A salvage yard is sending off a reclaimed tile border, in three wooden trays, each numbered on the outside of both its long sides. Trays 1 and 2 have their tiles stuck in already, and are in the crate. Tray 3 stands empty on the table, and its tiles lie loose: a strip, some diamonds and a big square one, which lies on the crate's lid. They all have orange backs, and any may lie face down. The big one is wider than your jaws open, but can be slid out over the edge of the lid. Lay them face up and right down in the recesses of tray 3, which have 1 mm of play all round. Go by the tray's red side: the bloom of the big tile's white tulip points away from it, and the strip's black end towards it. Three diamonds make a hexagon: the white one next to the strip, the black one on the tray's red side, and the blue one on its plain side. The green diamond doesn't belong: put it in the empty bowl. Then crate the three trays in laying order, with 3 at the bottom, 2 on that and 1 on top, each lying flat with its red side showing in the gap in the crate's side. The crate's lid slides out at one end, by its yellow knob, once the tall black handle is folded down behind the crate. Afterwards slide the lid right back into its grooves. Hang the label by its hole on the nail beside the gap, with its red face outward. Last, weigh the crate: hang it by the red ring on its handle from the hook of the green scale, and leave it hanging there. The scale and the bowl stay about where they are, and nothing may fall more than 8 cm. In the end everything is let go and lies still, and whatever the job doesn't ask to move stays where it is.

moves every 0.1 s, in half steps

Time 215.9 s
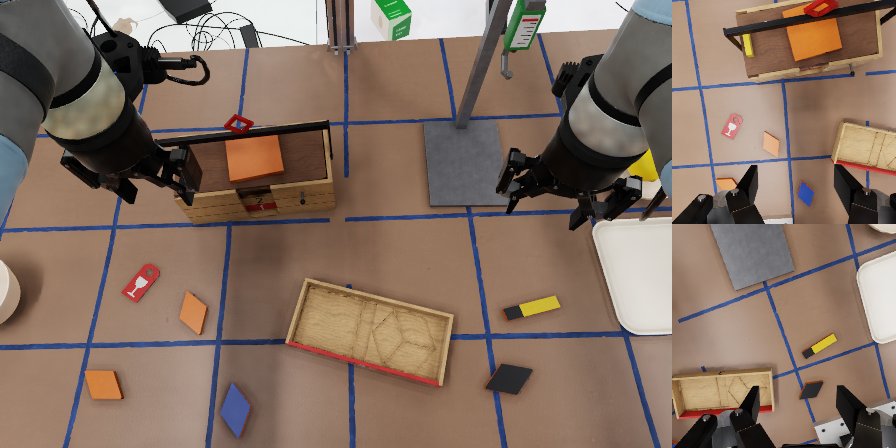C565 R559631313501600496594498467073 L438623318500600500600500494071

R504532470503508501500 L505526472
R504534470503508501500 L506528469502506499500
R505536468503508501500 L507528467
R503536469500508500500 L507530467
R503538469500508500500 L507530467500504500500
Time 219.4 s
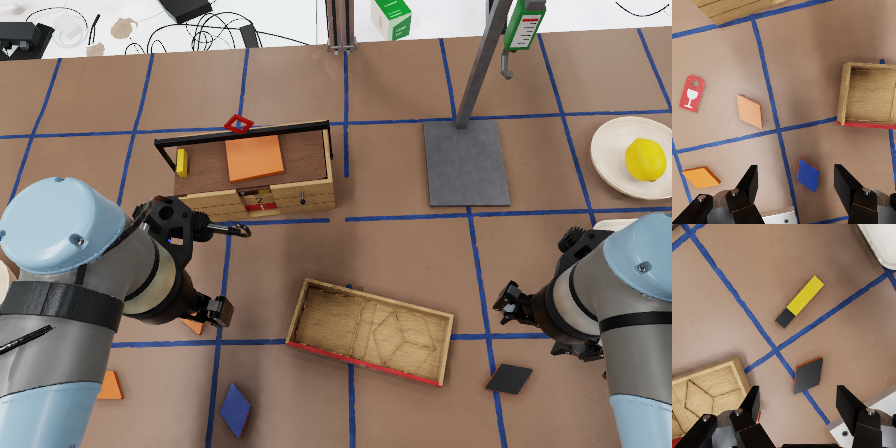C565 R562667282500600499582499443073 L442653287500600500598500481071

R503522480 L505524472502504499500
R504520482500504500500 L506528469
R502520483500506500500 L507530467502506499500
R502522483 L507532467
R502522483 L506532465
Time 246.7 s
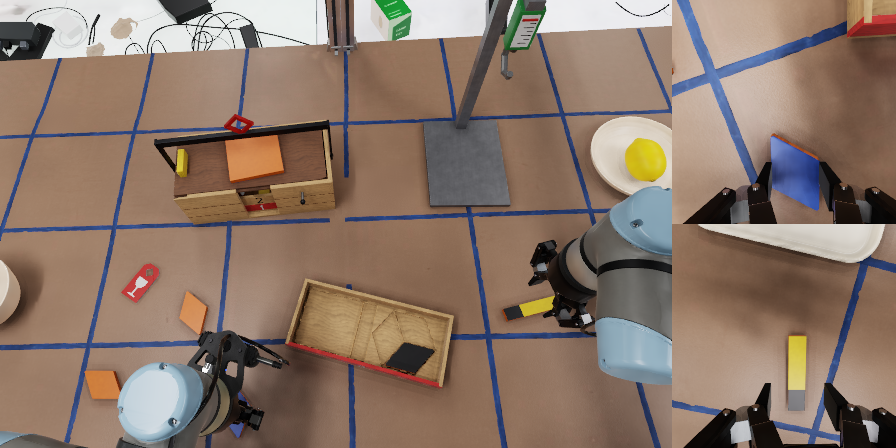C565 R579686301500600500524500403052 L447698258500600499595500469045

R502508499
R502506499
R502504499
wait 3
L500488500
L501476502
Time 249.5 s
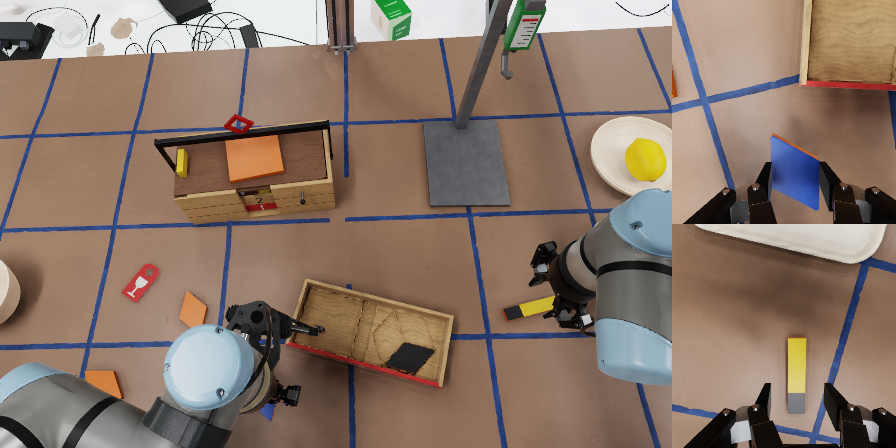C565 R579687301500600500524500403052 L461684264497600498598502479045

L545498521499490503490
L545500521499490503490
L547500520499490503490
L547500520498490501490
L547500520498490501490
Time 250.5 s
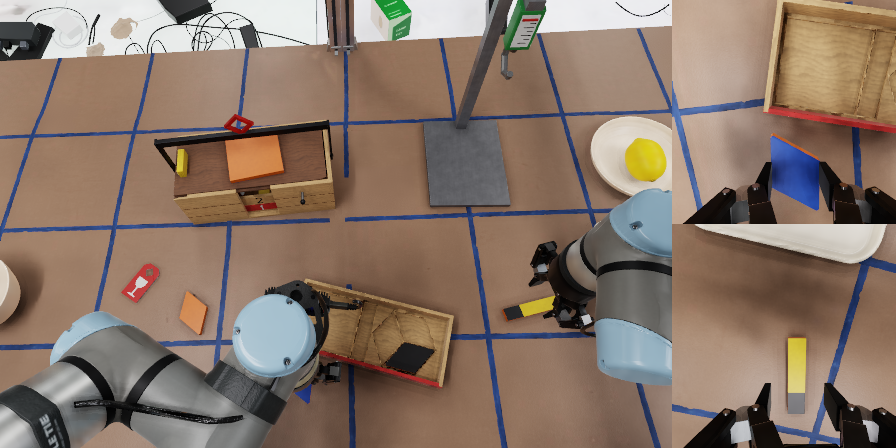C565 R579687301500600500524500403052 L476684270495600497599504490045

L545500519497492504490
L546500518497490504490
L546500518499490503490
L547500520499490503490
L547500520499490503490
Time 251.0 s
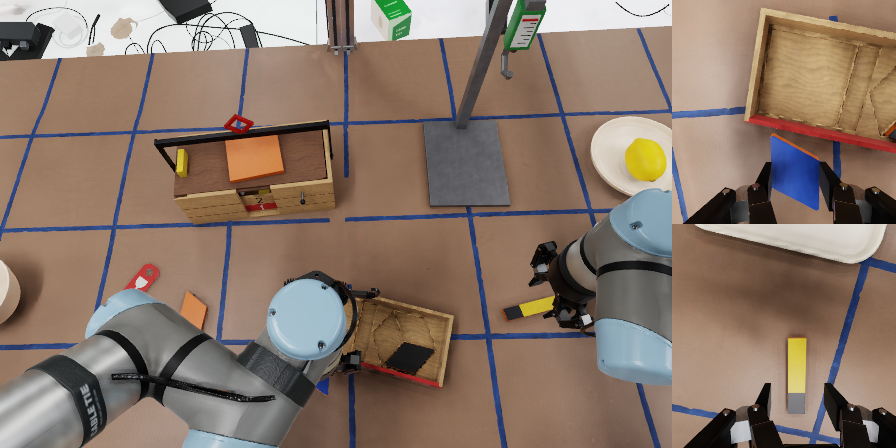C565 R579687301500600500524500403052 L482684273494600496600506494045

L547500520498490501490
L545500519498490501490
L545500519498490501490
L546500518499490503490
L546498518497490504490
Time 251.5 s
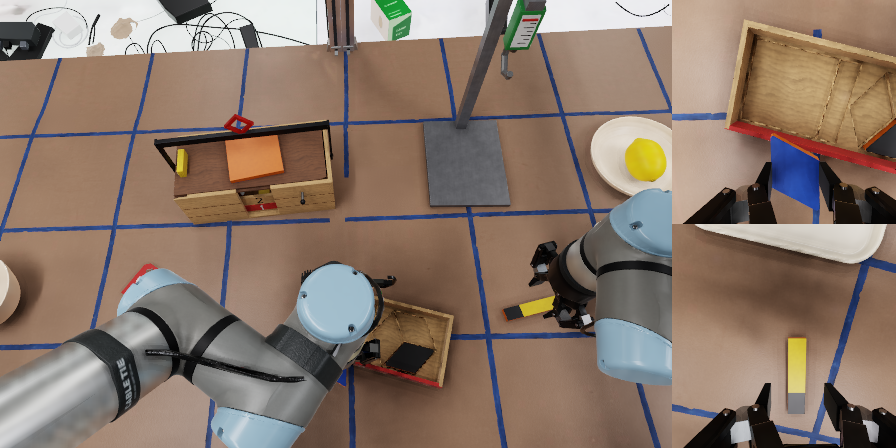C565 R579687301500600500524500403052 L489684276494600495600506499045

L546498518497490504490
L546498518497490504490
L546500518499490503490
L546500518499492503490
L545500519499492503490
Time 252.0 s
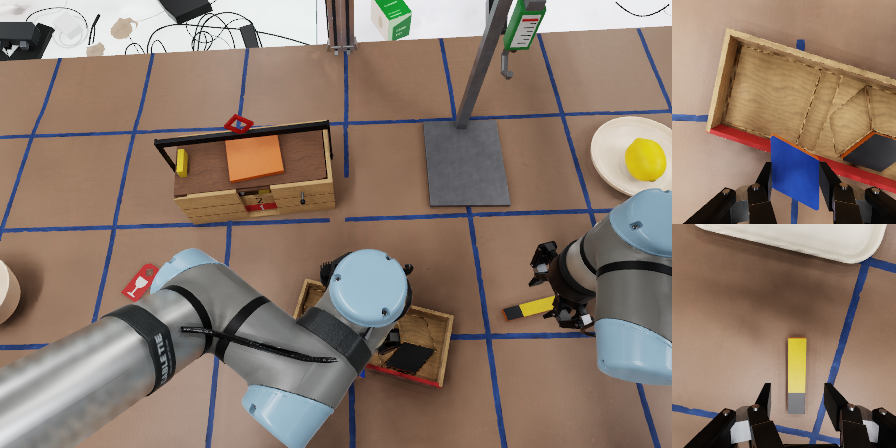C565 R579687301500600500524500403052 L496683279492600494600508504045

L545500519499492503490
L545500519499490503490
L545500521498490501490
L547500520498490501490
L547500520496490502490
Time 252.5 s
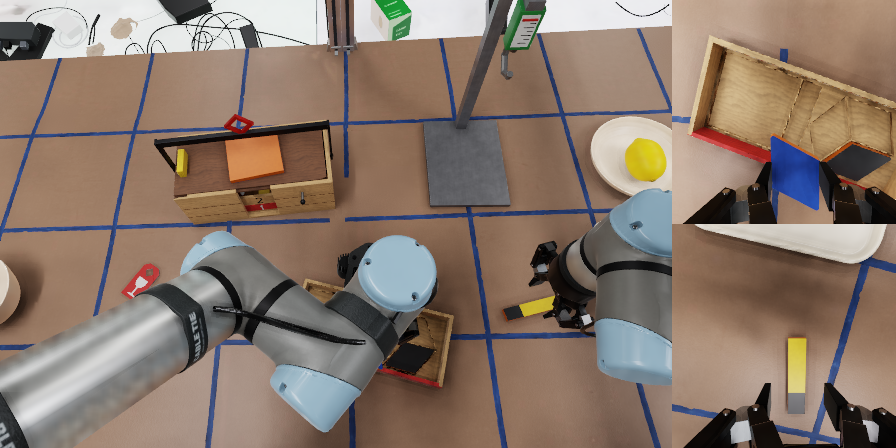C565 R579687301500600500524500403052 L503683282492599493599509509045

L546500518497490504490
L546500518497490504490
L546500518499490503490
L546500518499490503490
L546500518499490503490
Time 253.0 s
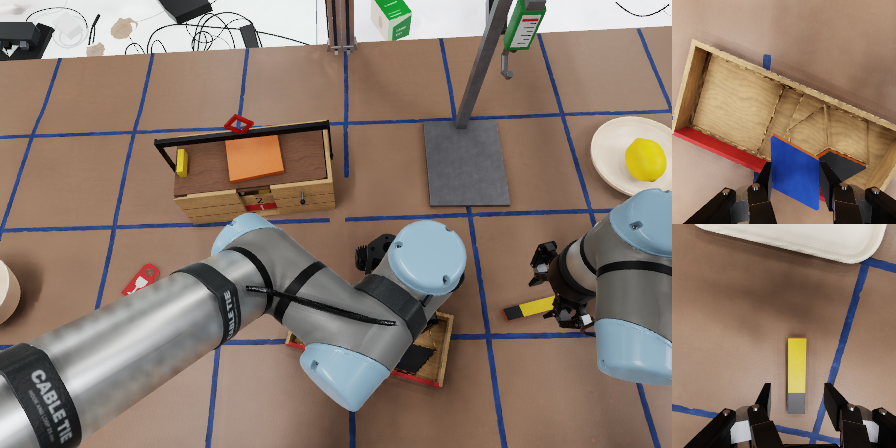C565 R579687301500600500524500403052 L509683284491599492599510514045

L546500518499490503490
L545500519499490503490
L544500517498492501490
L541500516498492501490
L537500514498492501490
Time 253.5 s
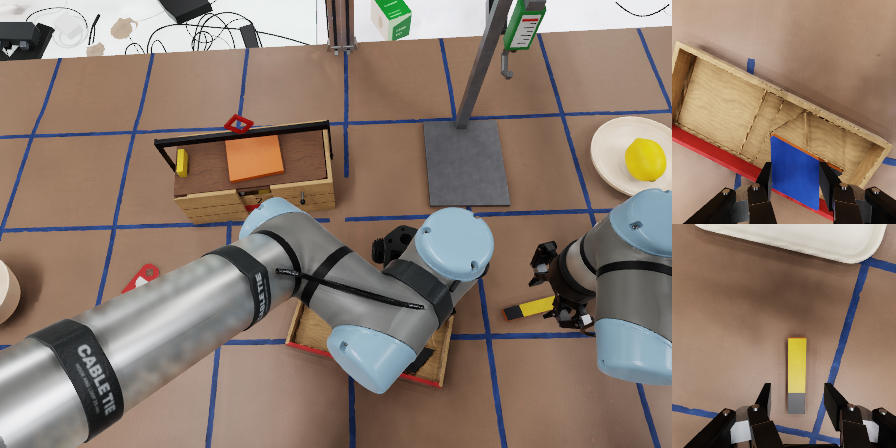C565 R579687301500600500524500403052 L516683287490599491598511518045

L534500513498494501490
L531502511499494503490
L526502511499494503490
L523502508
L518506508
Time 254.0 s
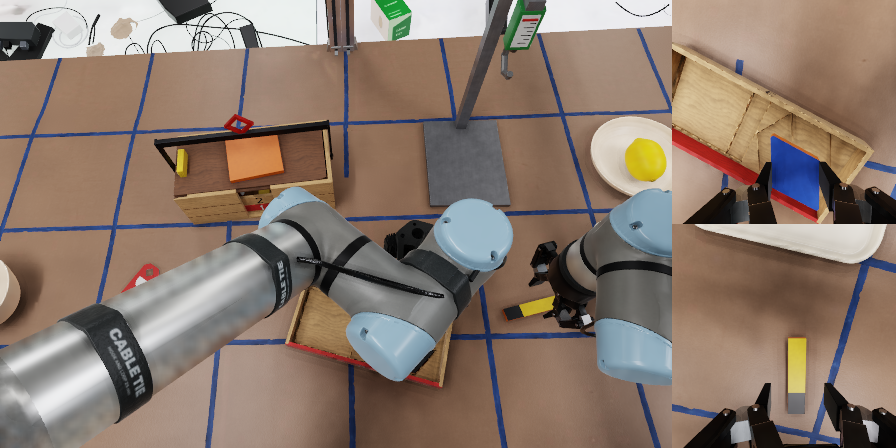C565 R579687301500600500524500403052 L521683289490599490597512522045

L515508506
L512512505
L512512505498498501490
L509512504
L509512504
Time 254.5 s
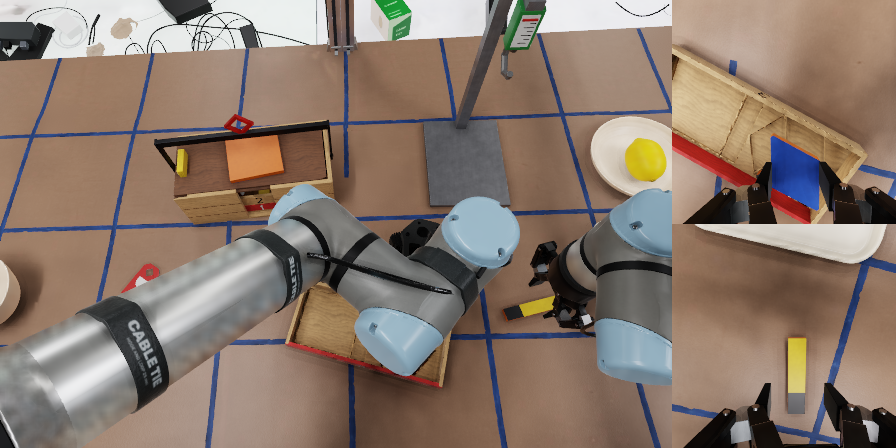C565 R579687301500600500524500403052 L523684290489599490597513522045

L508512502
L508512502
L508510502500498500490
L506510503
L506508503
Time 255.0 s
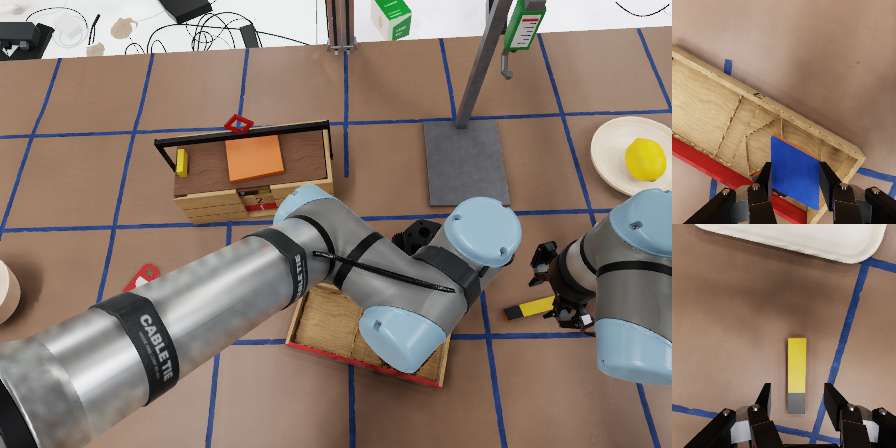C565 R579687301500600500524500403052 L523686290489599490596513523045

L505508502
L505508502
L505508502
L505508502498498501490
L506508503
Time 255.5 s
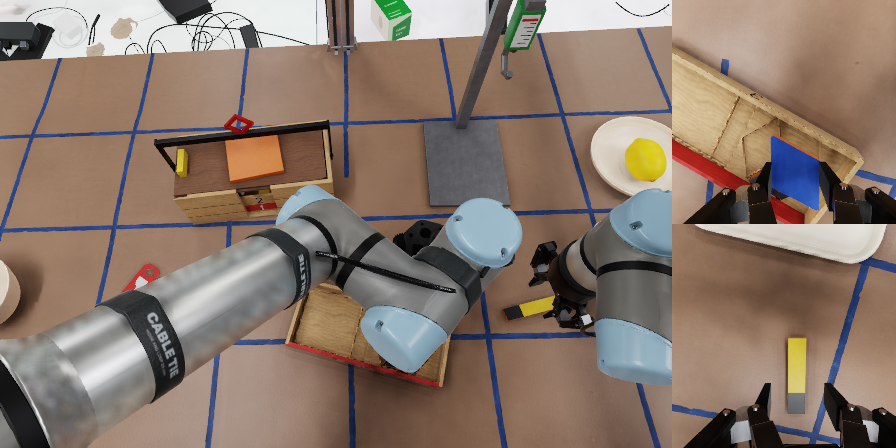C565 R579687301500600500524500403052 L524687290489599490596513524045

L506508503
L505508502
L505508502
L504506500
L503504501
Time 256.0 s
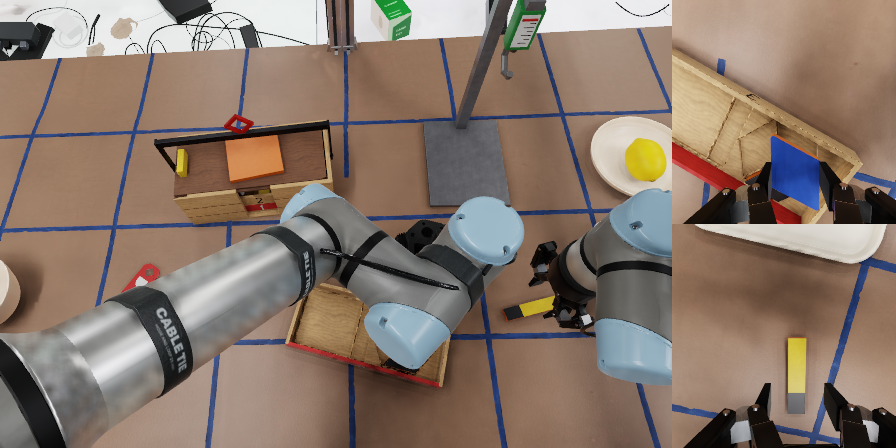C565 R579687301500600500524500403052 L525688291489599489596513524045

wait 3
L499510498
L499516498
L497522499
L497526499
L497526499502500499490
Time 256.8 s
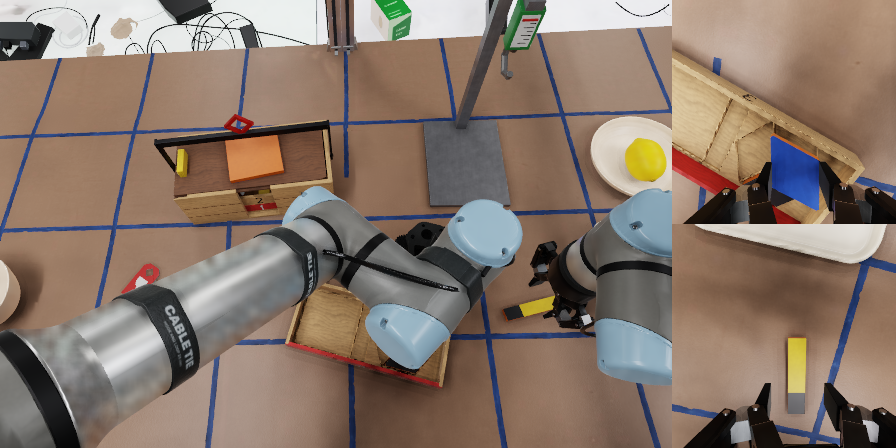C565 R579687301500600500524500403052 L525690291489599489596513524045

L496526500
L496524500
L496522500
L496520500
L496516500
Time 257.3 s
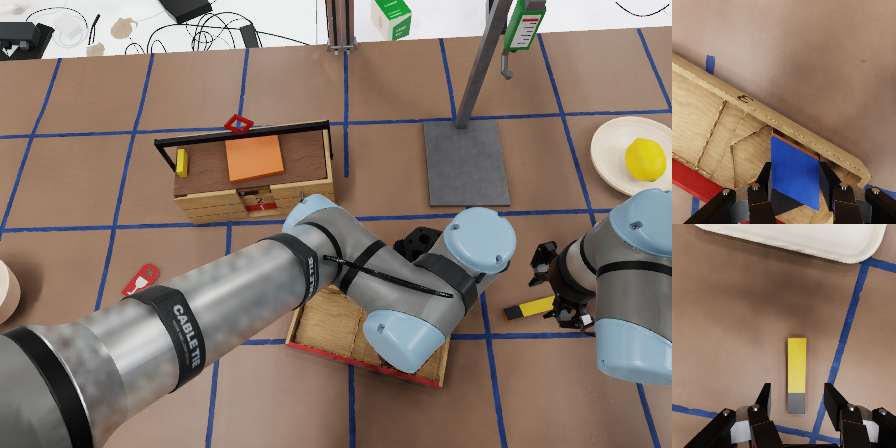C565 R579687301500600500524500403052 L525693291489599489596513524045

L496514500
L496514502
L498512501
L498512501
L498510501
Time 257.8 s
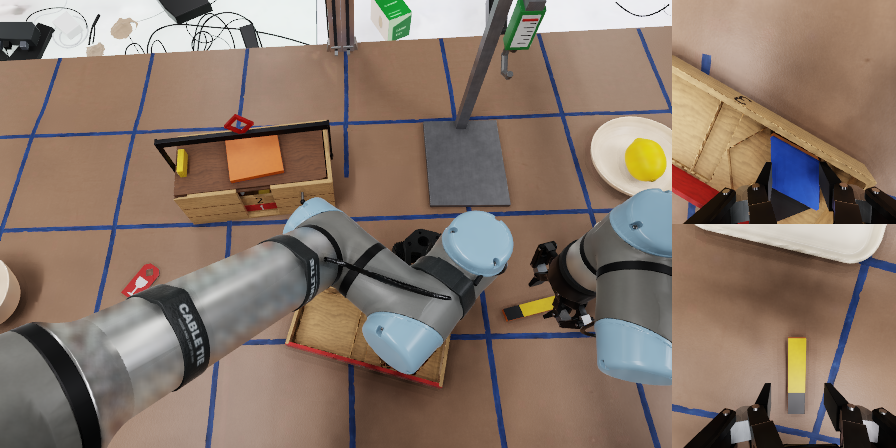C565 R579687301500600500524500403052 L525695291489599489596513524045

L498508501
L498506501
L499504503
L500502504
L503500505
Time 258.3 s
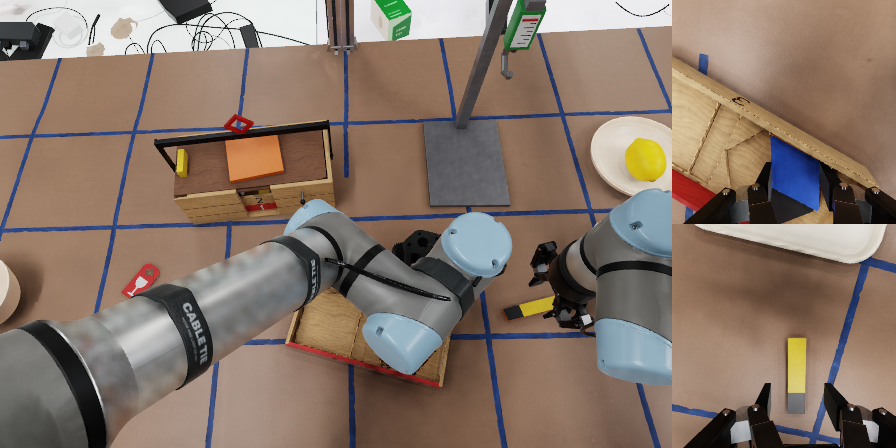C565 R579687301500600500524500403052 L525696291489599489596513524045

L503498505
L506498506
L505498504506500494490
L501500502510500490490
L501502502511500487490
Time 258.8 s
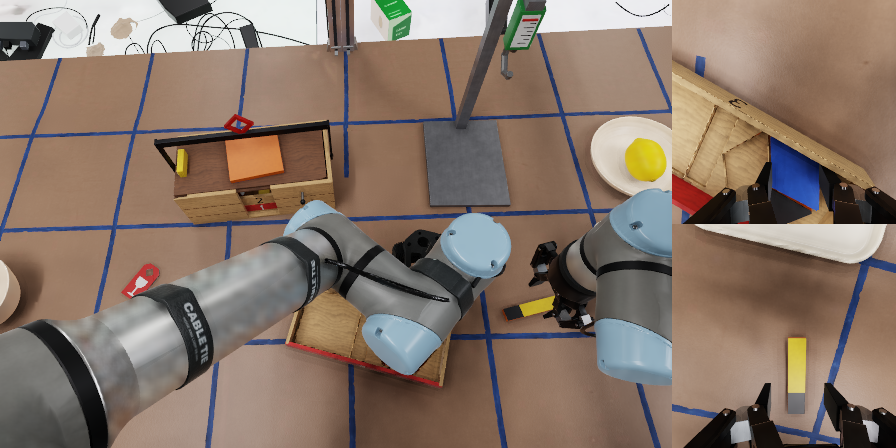C565 R579687301500600500524500403052 L525697291491599491596511524045

L500502500515500482490
L500502500517500481490
L500502500515500482490
L500500500511500487490
L500498500507500492490
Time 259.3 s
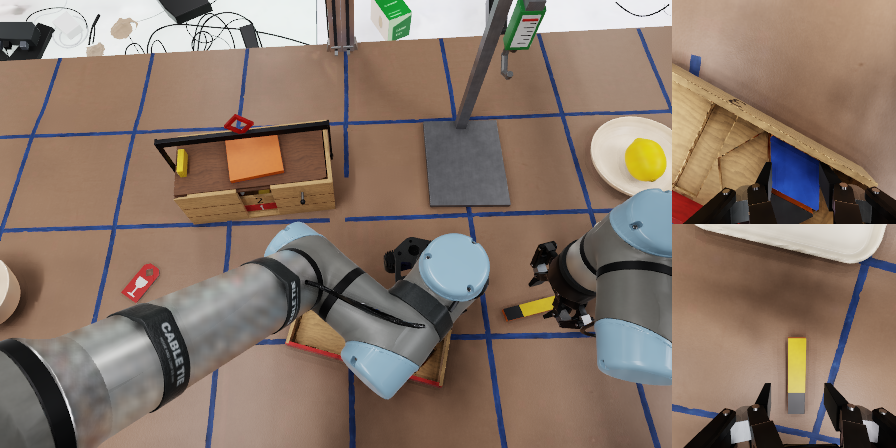C565 R579687301500600500524500403052 L525697291499600499597501525045

L500498500504500495490
hold
hold
hold
hold
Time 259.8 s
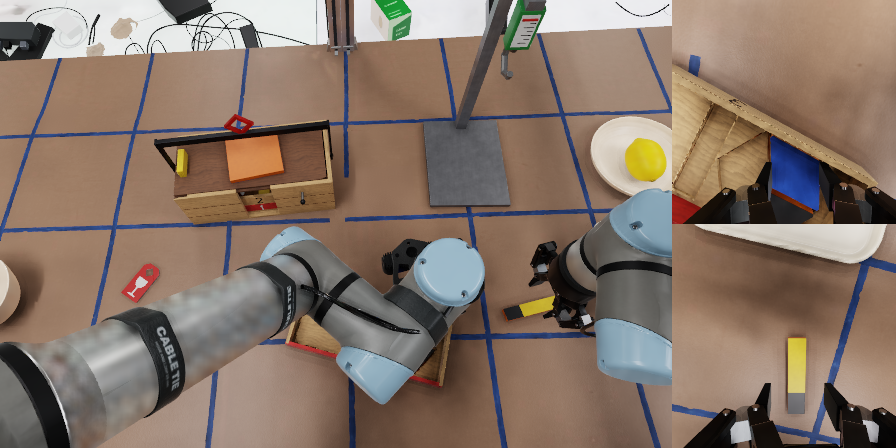C565 R579687301500600500524500403052 L525697291501600500597499525045

hold
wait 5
R499512498 L500496500500498500514
R499524498 L500496500500498500506
R498536496 L500496500500500500506
R500542496 L500496500500500500506
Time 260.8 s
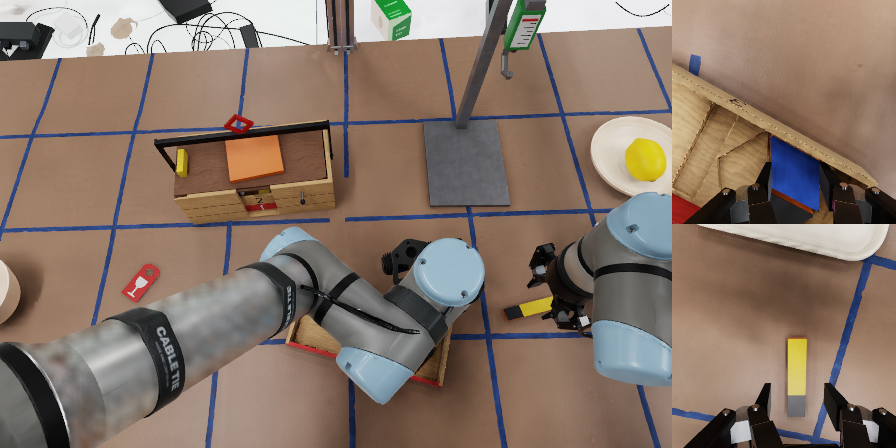C565 R579690300500600500524500403052 L525697291501600500597499525050

R500540496 L500484500500500500506
R500538496 L500472500
R499534498 L501462502
R499526498 L501462502
R500520500 L498458501502500499520
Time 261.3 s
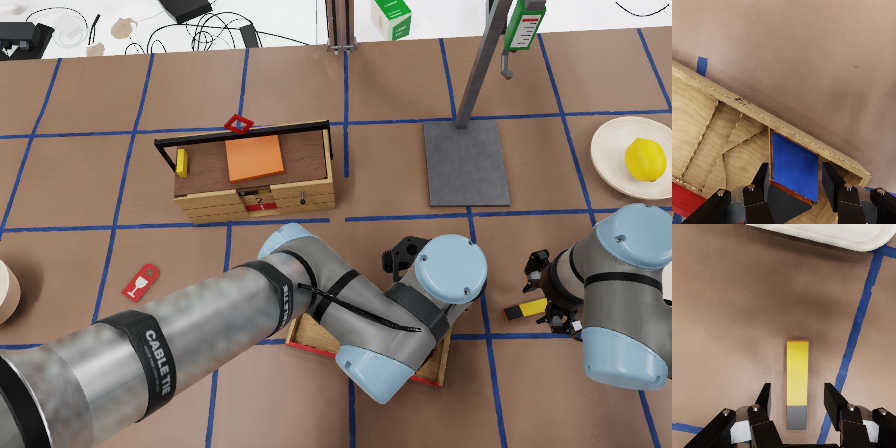C565 R579695300500600500524500403052 L525695291500600500597500525051

R500516500 L495456503503498501520
R500512500 L492452502503498501520
R500512500 L490450503503498501520
R500510500 L488450502503498501508
R500510500 L488452502
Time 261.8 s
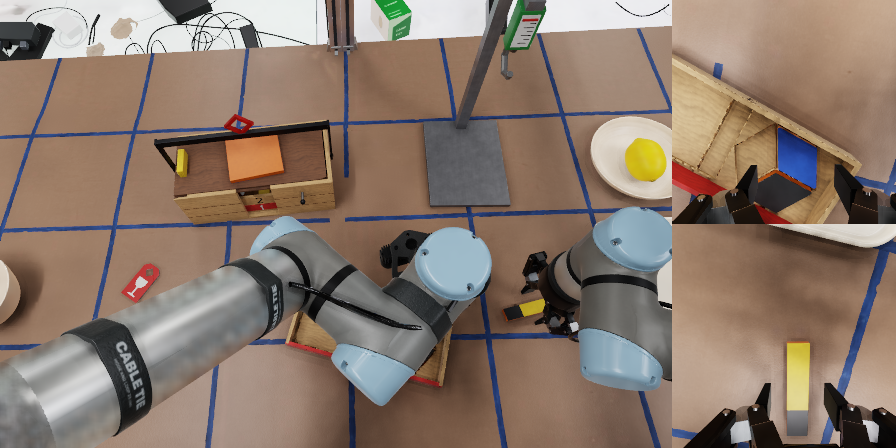C565 R579697300500600500524500403052 L524688291500600501597500526071

R500508500 L479462503504496503500
R500506500 L471472505506494503500
L462482505507492505500
L455488504507492505500
L452492504507490505500
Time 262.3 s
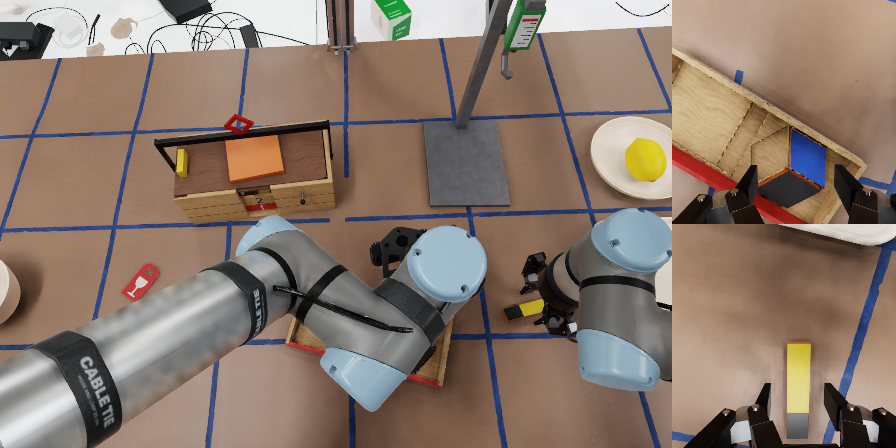C565 R579698300500600500524500403052 L519684292498600504596501529071

L452494504509490504500
L450494504509490504500
L457494505509492504500
R500500500501500502460 L457494505507492505500
R500500500501500502460 L456496503507492505500
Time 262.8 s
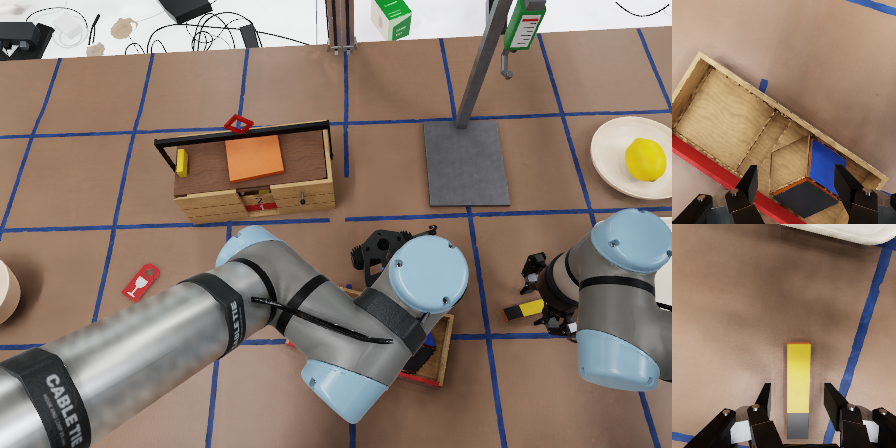C565 R579698300500600500524500403052 L512683292495600508594502533071

R500500500501500502460 L455496504507492505500
L452496504510490506500
R500500500500500500461 L450496504510490506500
R500500500500500500477 L450496504510490506500
R500500500500500500479 L450496504510490506500
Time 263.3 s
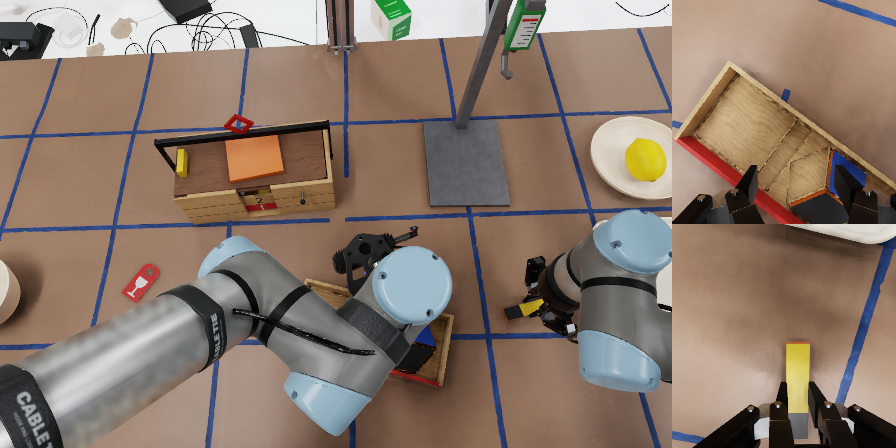C565 R579698300499600500524500403021 L506683293492599511593504537071

R500500500500500500479 L455496504509492504500
R500500500500500500479 L455496504507492505500
L455496504507492505500
L452496504507492505500
L450496504509490504500
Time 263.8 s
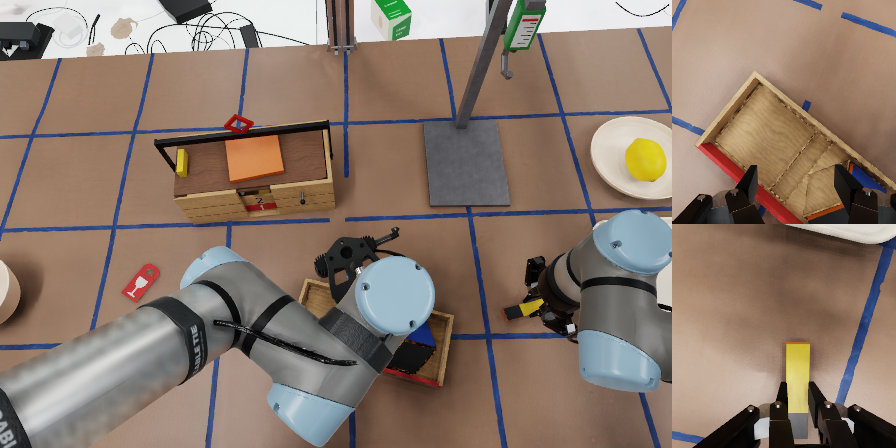C565 R579698300499600500524500403021 L498683293488598515591505542071

L450496504509490504500
L450496504510490506500
L450496504510490506500
L455498504509492504500
L455498504509492504500
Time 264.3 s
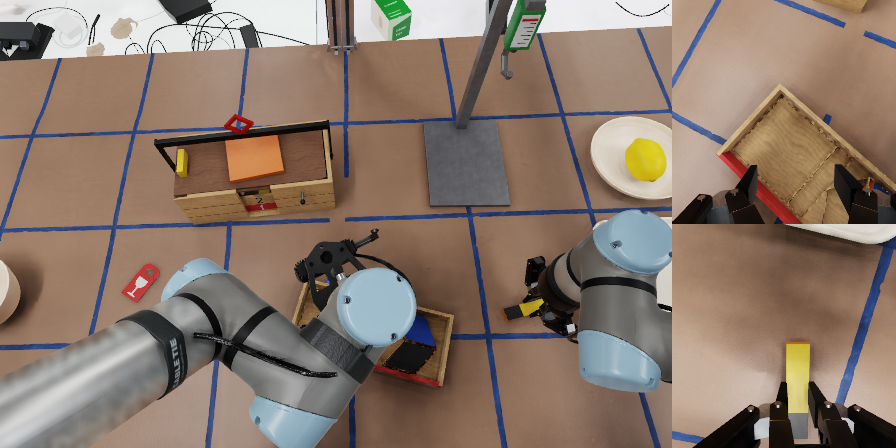C565 R579698300499600500524500403021 L490682294484597519588505546071

L455498504509492504500
L452496504507492505500
L450496504508490507500
L450496504508490507500
L450496504510490506500
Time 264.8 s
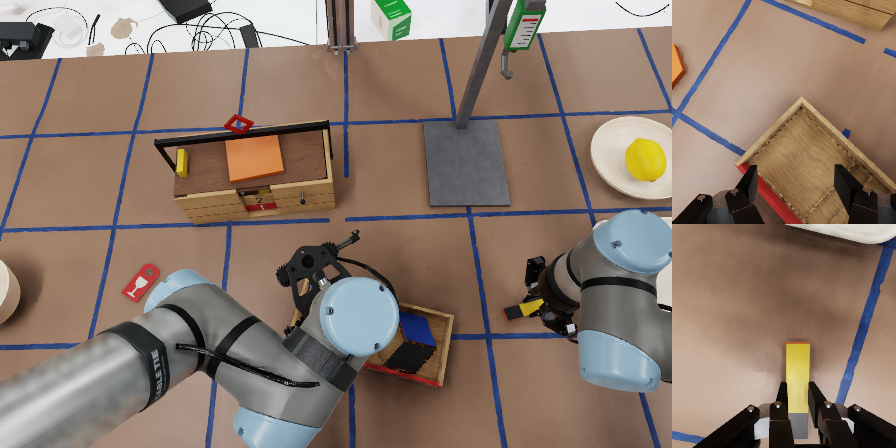C565 R579698300499600500524500403021 L483682294481596522586506550071

L450496504510490506500
L455496504509492504500
L455496504509492504500
L453496505509492504500
L452496504509492504500
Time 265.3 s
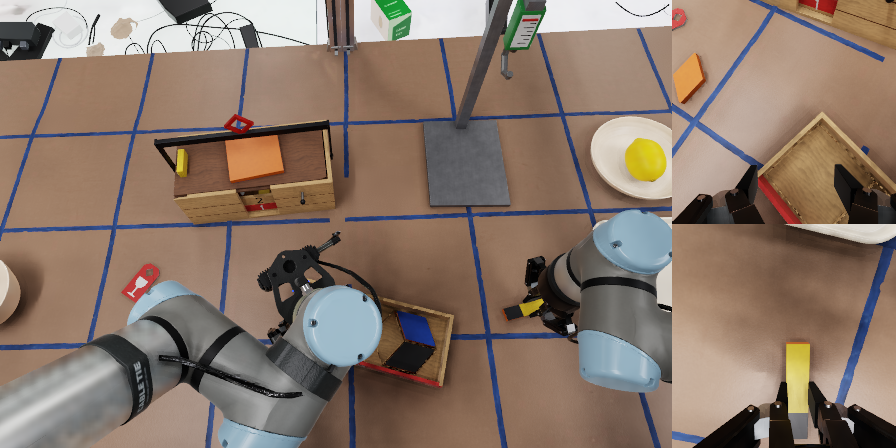C565 R579698300499600500524500403021 L477682295477594525584506554071

L450496504509490504500
L450496504507490505500
L450496504508490507500
L450496504508490507500
L454498503507492505500
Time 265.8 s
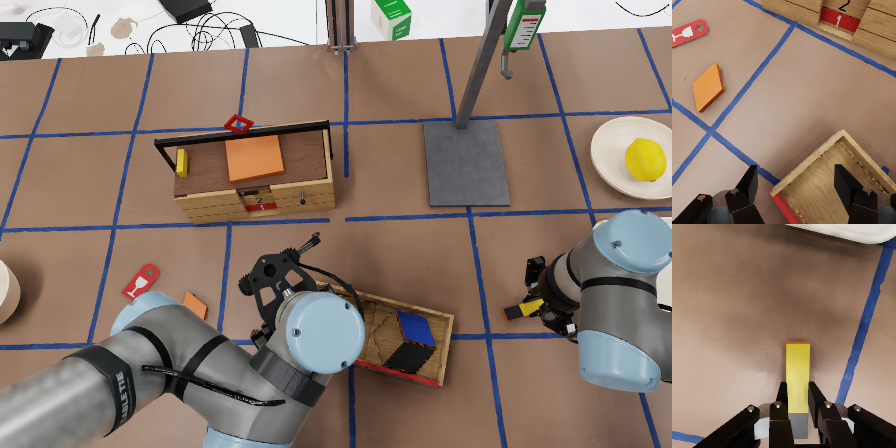C565 R579698300499600500524500403021 L469681295473592528581506558071

L454498503509492504500
L454498503509492504500
L452496504509492504500
L450496504510490506500
L450496504510490506500
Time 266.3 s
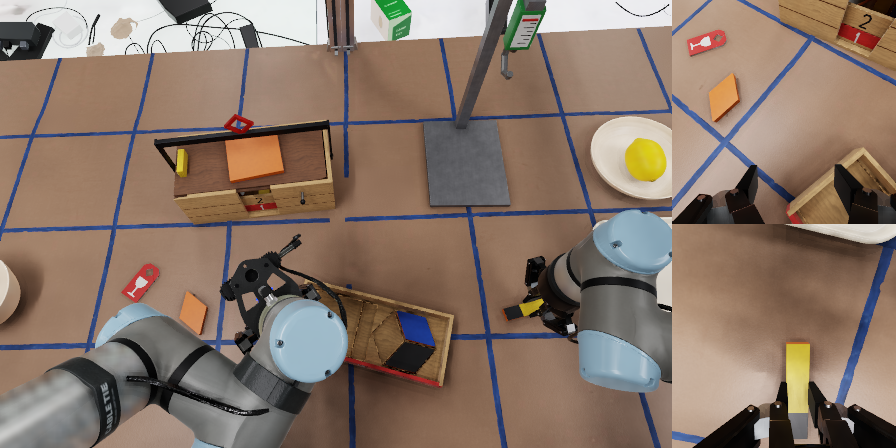C565 R579698300499600500524500403021 L462681296469590531578505562071

L450496504510490506500
L450496504510490506500
L455496504507492505500
L454496503507492505500
L454496503507492505500
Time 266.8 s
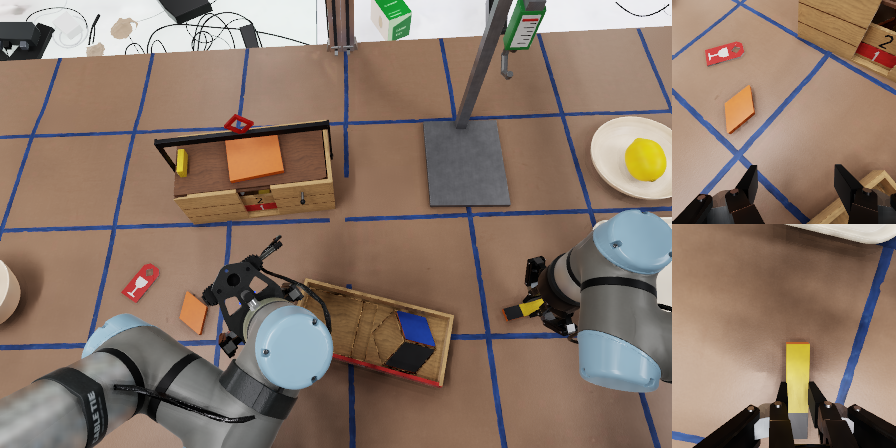C565 R579698300499600500524500403021 L454681296465588533575505566071

L452496504509492504500
L450498504510490506500
L450498504510490506500
L450498504510490506500
L450496504510490506500
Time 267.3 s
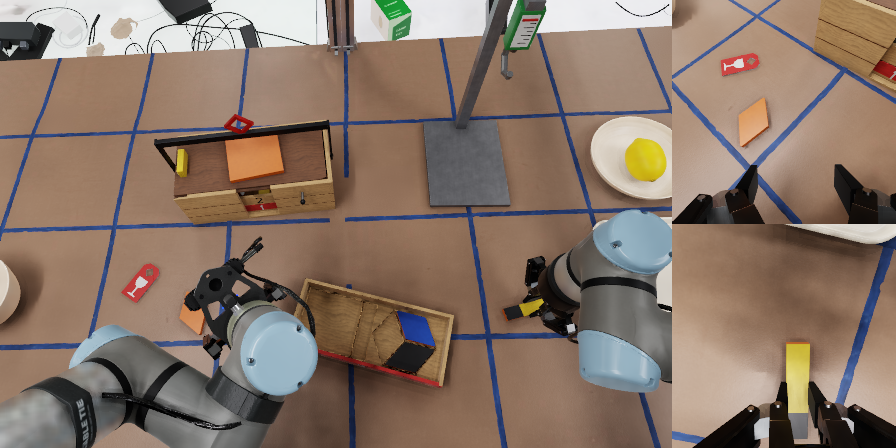C565 R579698300499600500524500403021 L447681297461585535571504570071

L454496503507492505500
L454496503507492505500
L452496504507492505500
L452498504509492504500
L450498504509490504500
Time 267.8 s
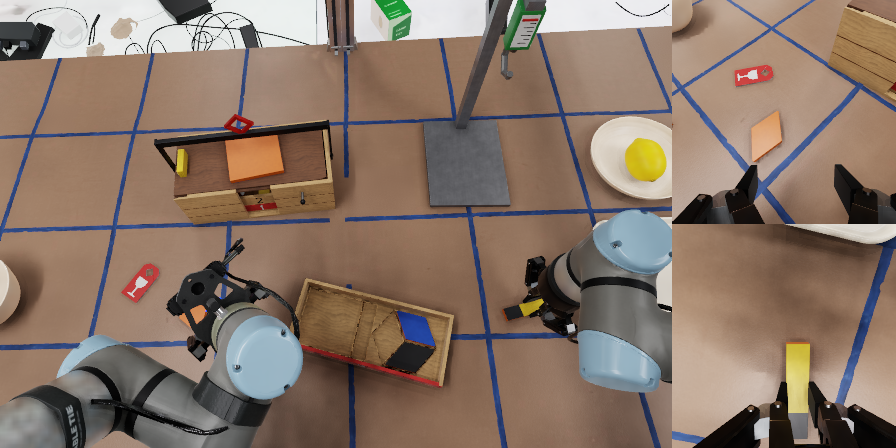C565 R579698300499600500524500403021 L440680297457582537568503573071

L450498504510490506500
L452498504510490506500
L454498503507492505500
L456500503507492505500
L461500503506494503500
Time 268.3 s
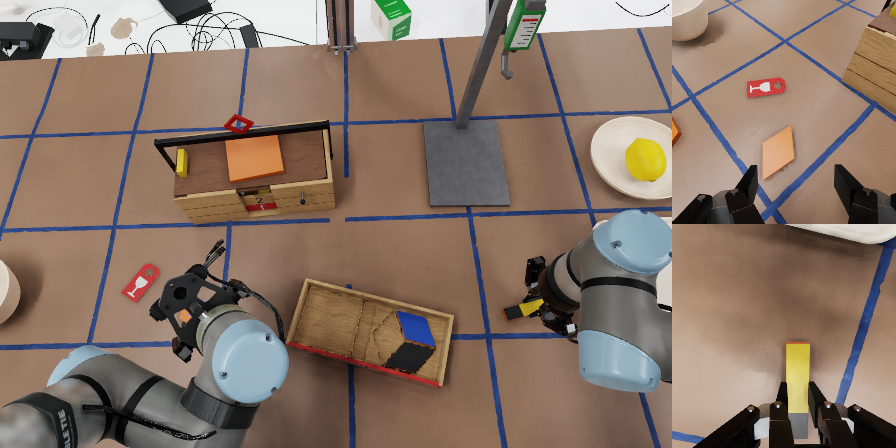C565 R579698300499600500524500403021 L434680297453580538565501576071

L465506503505494504500
L472510504504496503500
L477514504
L481516503
L484516504503498501500
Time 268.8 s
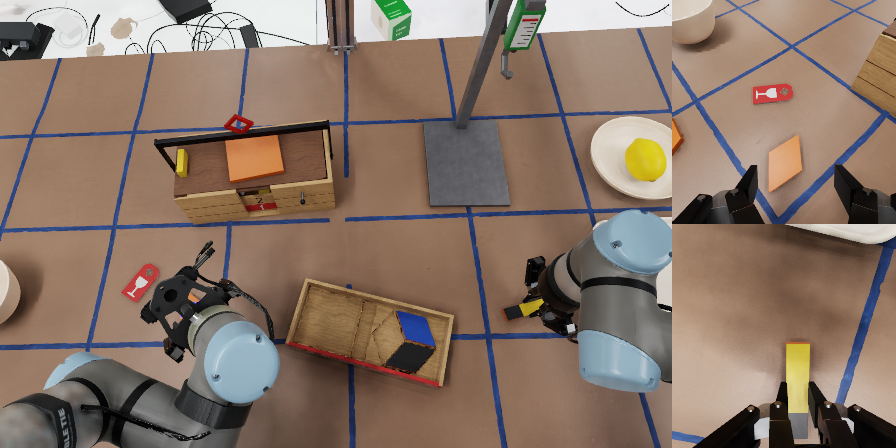C565 R579698300499600500524500403021 L429681298451578539563501578071

L487516505
L489514504
L489512504
L490512503
L490510503501498502500
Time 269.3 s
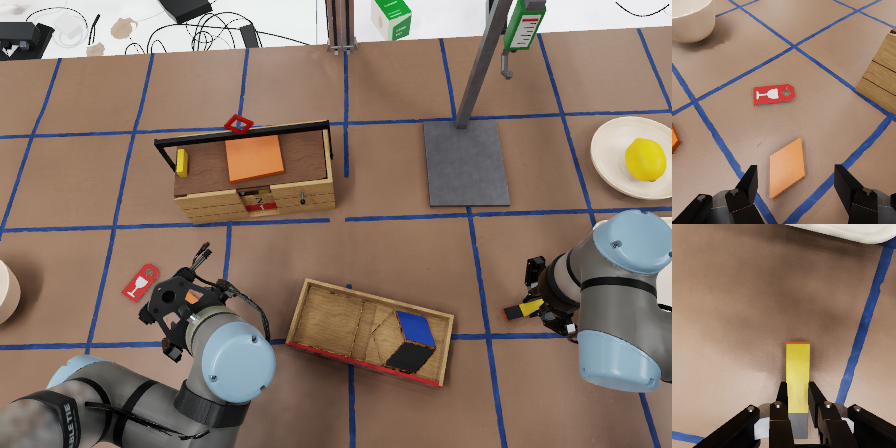C565 R579698300499600500524500403021 L427683299451578539563500578071

L492510502
L492508502
L492508502
L494508501
L494508501
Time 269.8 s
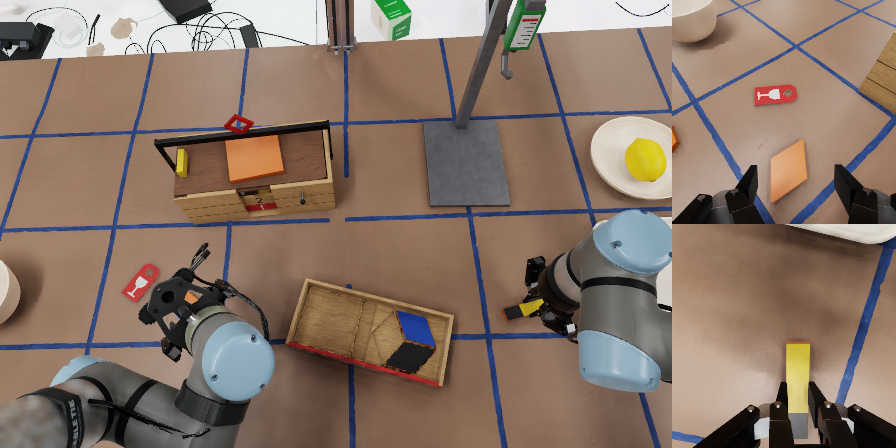C565 R579698300499600500524500403021 L426685299450577539562500579071

L495508503
L495506503
L495506503
L494506501
L494506501
